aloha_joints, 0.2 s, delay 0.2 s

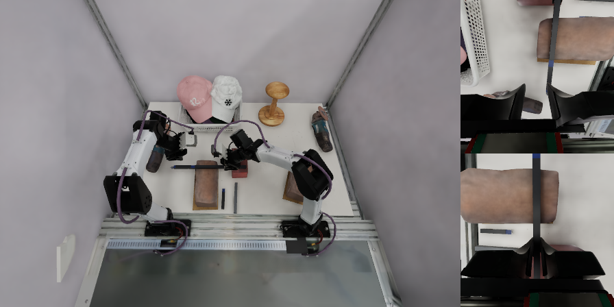R joints 43 106 73 -22 -33 -38, 268 53 83, -3 72 -70, 100 4 0, 14. L joints -1 87 77 -70 30 82, 294 251 168, 16 -51 -84, -99 -12 -11, 46. Camera -178 15 964, 51 2 -86, 1 -100 -1
[-0.011, 1.512, 1.348, -1.229, 0.526, 1.429, 0.53, 0.758, 1.859, 1.278, -0.387, -0.568, -0.663, 0.16]

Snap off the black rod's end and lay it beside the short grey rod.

[-0.026, 1.523, 1.295, -1.275, 0.471, 1.469, 0.52, 0.758, 1.859, 1.278, -0.387, -0.568, -0.663, 0.00]
